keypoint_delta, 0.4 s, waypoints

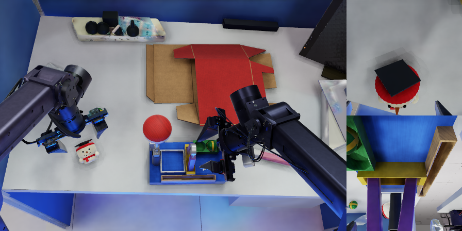R 111 759 262, -58 82 -3, 4 -1 -100, 66. L -191 798 298, 6 99 -12, 88 0 47, 79. Camera 868, 5 90 43, 100 -5 0

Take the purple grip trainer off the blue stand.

R483521501502500499500502508 L504534498496500499504501503
